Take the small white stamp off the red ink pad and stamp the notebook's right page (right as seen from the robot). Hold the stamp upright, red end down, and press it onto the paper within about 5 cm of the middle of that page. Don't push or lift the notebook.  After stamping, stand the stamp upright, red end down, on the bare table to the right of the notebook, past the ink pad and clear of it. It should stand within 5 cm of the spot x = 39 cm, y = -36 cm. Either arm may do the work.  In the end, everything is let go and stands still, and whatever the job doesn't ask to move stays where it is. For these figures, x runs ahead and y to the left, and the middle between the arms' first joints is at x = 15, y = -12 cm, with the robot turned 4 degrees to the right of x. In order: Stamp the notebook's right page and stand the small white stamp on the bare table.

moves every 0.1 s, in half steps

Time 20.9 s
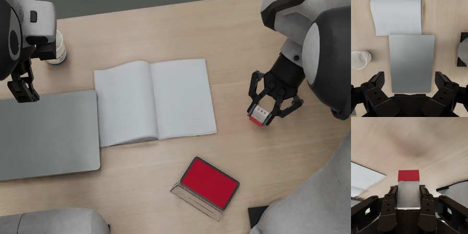C571 R551748335456569443579500439033e564606304 L434695337501600497511497401085e448608222

R520526475
R513530480
R509532483
R506530489
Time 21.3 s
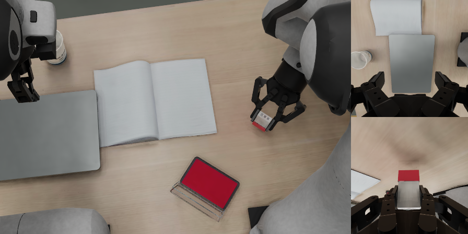C571 R553751333458570443580500441033e564607306 L434695337501600497511497401085e448608222

R499528492
R497522495
R494520497
R494518501
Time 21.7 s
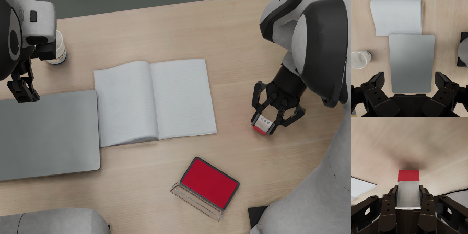C571 R554755332459570442581499441033e562608309 L434695337501600497511497401085e448608222

R494518501
R493514503
R495510503
R495504505
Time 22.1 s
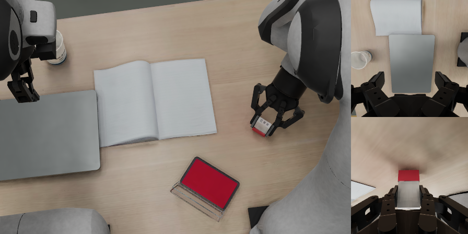C571 R554757332459570442581499441033e561609310 L434695337501600497511497401085e448608222

R495502505
R493500505
R493500505
R493500505
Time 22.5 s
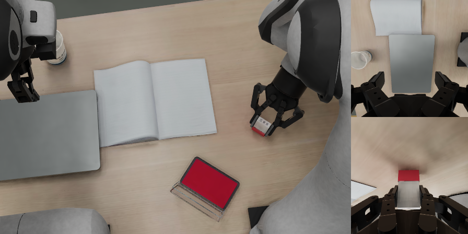C571 R553757332458570442581500441033e561609311 L434695337501600497511497401085e448608222

R495500503
hold
hold
hold
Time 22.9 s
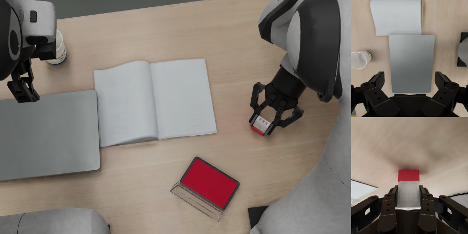C571 R553757333457570443580500441033e561609311 L434695337501600497511497401085e448608222

R500500498498500500525
R500500498498500500525
R500500498498500500525
R500500498500500500518
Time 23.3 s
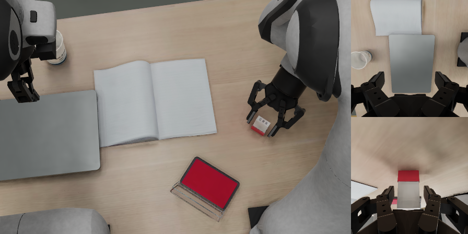C571 R553757333457570442580500441055e561610311 L434695337501600497511497401085e448608222

R500498498500500500507
hold
hold
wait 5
R516468523500500500527
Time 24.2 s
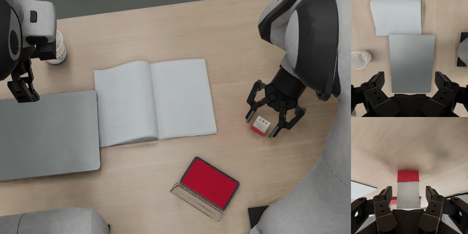C571 R553757333457570442580500441058e561610311 L434695337501600497511497401085e448608222

R535438548500500500527
R553410572500498498526
R569392584501500496515
R555414562
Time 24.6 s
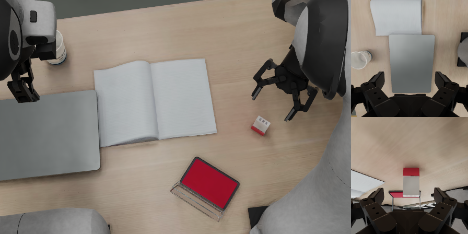C571 R558748342456568442581502441085e564609310 L434695337501600497511497401085e448608222

R535442532501500494500
R518472503499498492500
R508488487497498491500
R507494485495498491500
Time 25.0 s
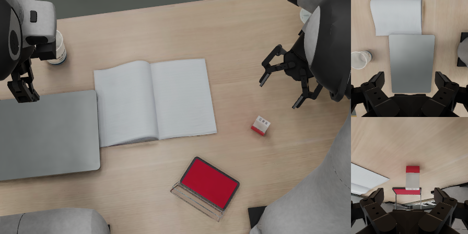C571 R561743346455569443580503440085e566608308 L434695337501600497511497401085e448608222

R507494485495498491500
R504494488497498493500
R499494492
R497492495
